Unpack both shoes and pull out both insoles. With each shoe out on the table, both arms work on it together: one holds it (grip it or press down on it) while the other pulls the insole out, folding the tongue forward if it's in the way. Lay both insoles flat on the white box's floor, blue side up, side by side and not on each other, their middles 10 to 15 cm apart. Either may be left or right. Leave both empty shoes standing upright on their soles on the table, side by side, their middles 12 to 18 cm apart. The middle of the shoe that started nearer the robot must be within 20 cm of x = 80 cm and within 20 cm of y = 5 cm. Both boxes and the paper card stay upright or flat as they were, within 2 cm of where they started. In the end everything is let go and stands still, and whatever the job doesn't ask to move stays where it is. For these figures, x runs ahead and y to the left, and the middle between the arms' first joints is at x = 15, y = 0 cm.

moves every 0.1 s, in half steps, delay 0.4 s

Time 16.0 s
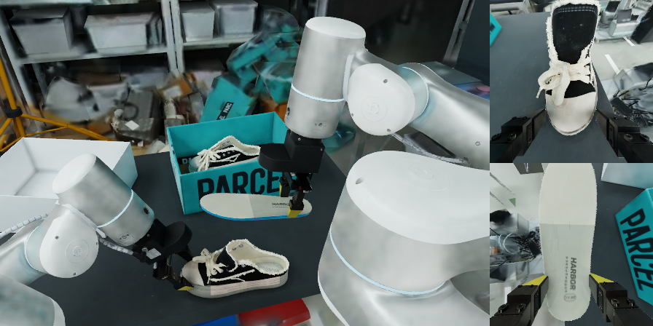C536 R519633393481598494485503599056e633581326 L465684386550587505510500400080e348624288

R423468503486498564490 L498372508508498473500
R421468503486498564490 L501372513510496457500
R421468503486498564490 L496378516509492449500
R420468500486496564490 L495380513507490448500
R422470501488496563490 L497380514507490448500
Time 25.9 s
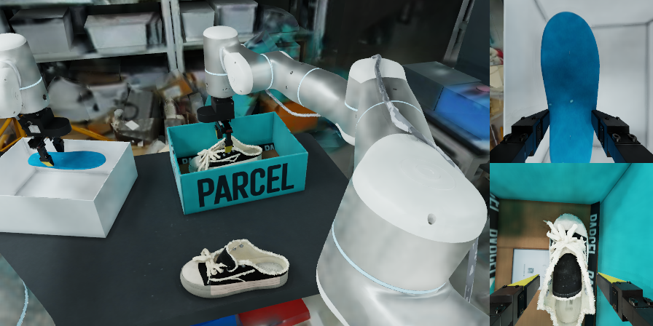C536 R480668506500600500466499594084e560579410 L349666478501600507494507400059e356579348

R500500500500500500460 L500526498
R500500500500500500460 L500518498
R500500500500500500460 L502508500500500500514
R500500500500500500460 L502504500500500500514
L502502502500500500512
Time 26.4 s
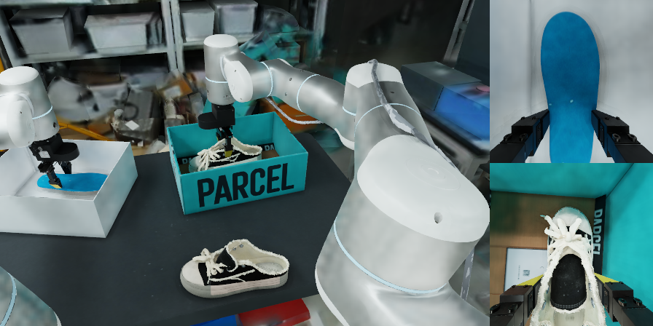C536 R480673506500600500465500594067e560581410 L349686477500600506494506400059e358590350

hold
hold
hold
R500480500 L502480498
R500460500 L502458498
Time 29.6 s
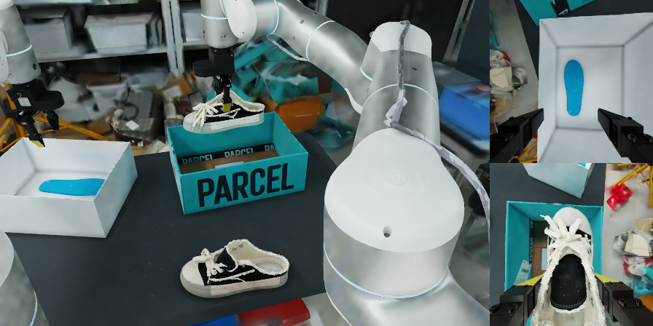C536 R481628500500600500469500595067e566562407 L352641475502600506496506400083e354567344

R511504367498506500490 L591506441499500485500
R511504369500506498490 L589508440499500487500
R511504369500506498490 L591506442499500487500
R509506371500506500490 L593506443499500485500
R509510377500506500490 L591506442499500485500
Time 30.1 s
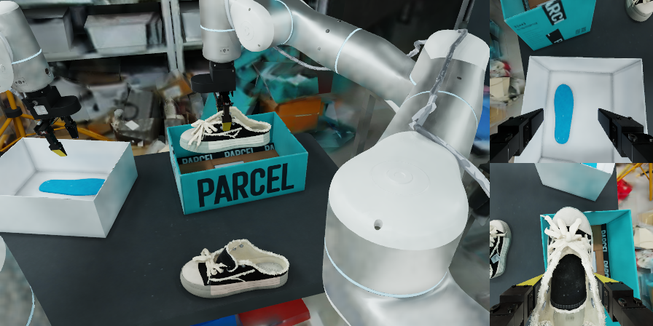C536 R483627470500600500479500598067e586563399 L373641463515599506500506400083e348570334

R508530393500504500490 L589506440499500485500
R506548409500504500490 L591506441499500487500
R509578430 L591506441499500487500
R508596446 L593506441499500485500
R507616461 L592506439497498485500
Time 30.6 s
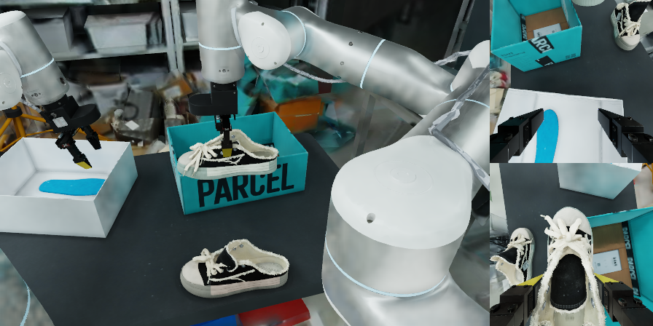C536 R485629440500600500488500599067e599565389 L395642449527596505504504400083e343577325

R505628470 L592506439497498485500
R505626477 L593506441499500485500
R505616479 L594506439499500485500
R505590487 L585506441499500487500
R504570491 L578506446498500489500
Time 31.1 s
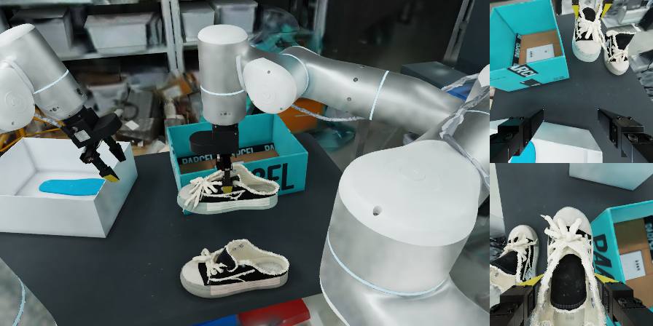C536 R486652428499600502490498599067e605573385 L420642435540592505508502400083e341585317

R501542496 L556506461500500492500
R500524498 L537506473
R498510500500502500518 L515504487
R498506500500502500518 L505502495
R498504500500500500515
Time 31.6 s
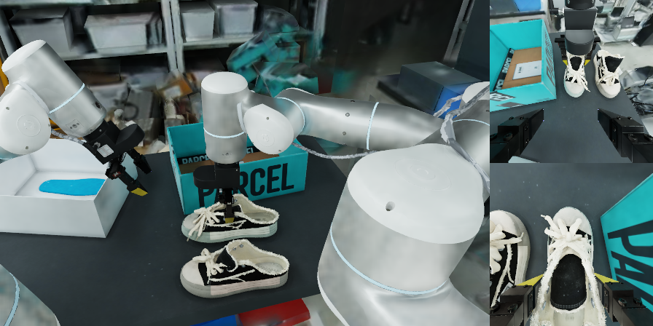C536 R487671425500600500489500599067e604580385 L438643424549587505510500401083e341592313

hold
hold
hold
hold
hold
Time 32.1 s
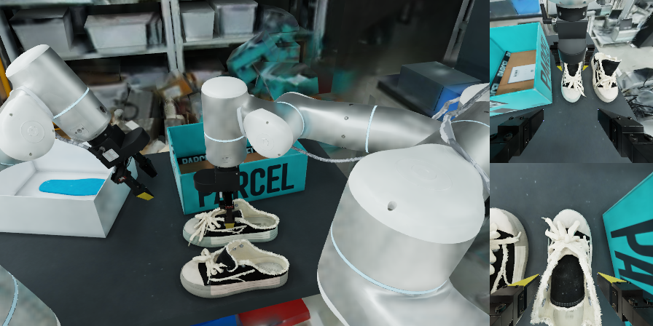C536 R487673425500600500490500600084e604581385 L441643421550587505510500400083e341594312

hold
R500484500 L510516502
R500466500 L518534504
R503434503 L534572502498504500500
R507412504 L546598504498506500500
R551442509 L549610501496506499500
R596482511504502501500 L549608501496506499500
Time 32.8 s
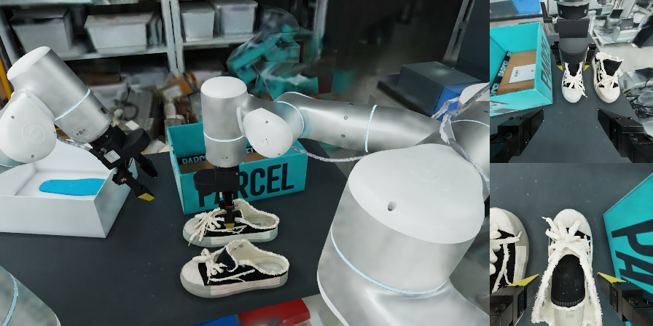C536 R487672425500600499490501599084e605581385 L442645422550587506510501401083e341595312

R609514506500510500460 L534580502
R590524502500512500460 L521556499
R548518496498508500464 L508524502
R518506494498504500484 L502510500
R501500496500500500494
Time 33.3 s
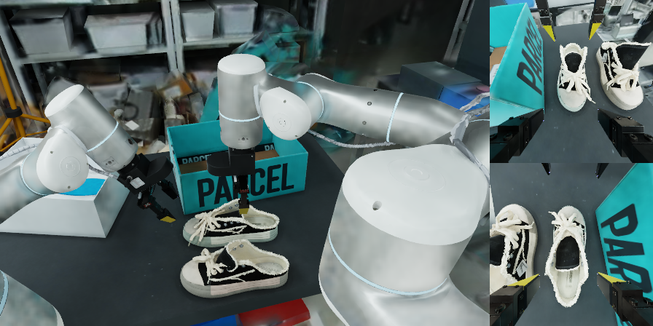C536 R499661427500600500490500600077e612575377 L452667423551586504507501400083e345605318

hold
hold
hold
hold
hold
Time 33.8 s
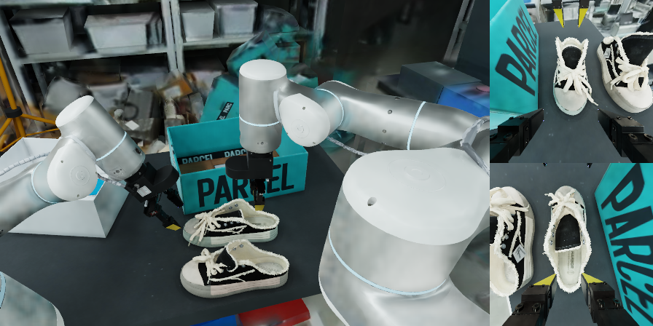C536 R507663426500600500495500600034e618576369 L454672423551586503506500400083e346608320

R497522505500498500484 L508512500
R496546509500494500484 L516522500
R497566503498496500492 L526540494500498502500
R500574498 L532550495
R501562494 L530548492
R503548495 L524540495
R500528498498500500540 L515526497
R500518498498500500540 L511518498
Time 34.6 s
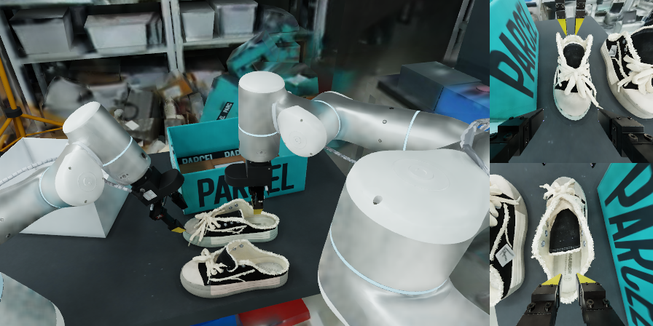C536 R506672428500600501492499600018e617580371 L458677424550586505507501400083e348610322

R500512502500500500537 L504508499
R500510500500500500519 L500504498
R500510500500500500508 L500502500498498500460
R500510500 L500502500498498500460
R502516500 L500502498500500500460
